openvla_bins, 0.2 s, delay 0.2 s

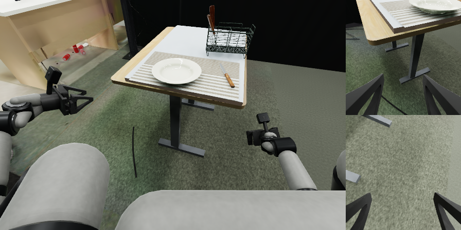R 422 95 774, 14 -6 99, 98 -15 -14, 89. L -320 -70 574, 66 -25 71, 71 50 -49, 55. Base. Camera 379, 0 -70 -72

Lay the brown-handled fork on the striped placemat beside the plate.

128 120 120 128 128 128 252 128 120 120 128 128 128 155 128 128 128
